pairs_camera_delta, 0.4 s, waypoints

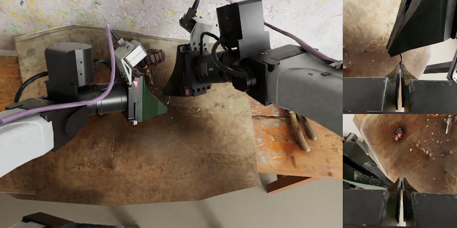R -8 -56 476, -79 -4 62, 61 -21 76, 2. L -22 -16 479, 88 -14 45, 47 44 -77, 2. Camera 550, -4 -46 -89

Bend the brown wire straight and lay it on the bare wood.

R: position x=-5 y=-2 z=-4 rotation rx=+9.2 ry=-2.0 rz=-0.1 grip=-2 | L: position x=-4 y=-2 z=+6 rotation rx=-6.1 ry=-2.3 rz=-6.8 grip=-2
